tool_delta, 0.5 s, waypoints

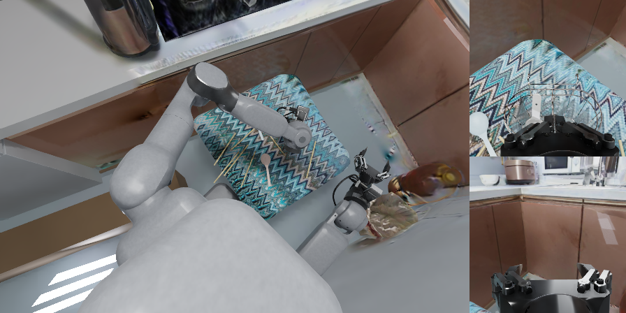R 540 874 247, 57 27 77, 80 0 -59, 88. L 259 1008 450, 16 81 56, 96 0 -28, 2. Camera 1148, 0 96 26, 100 0 0

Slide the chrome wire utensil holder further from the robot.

L521499503500500500498
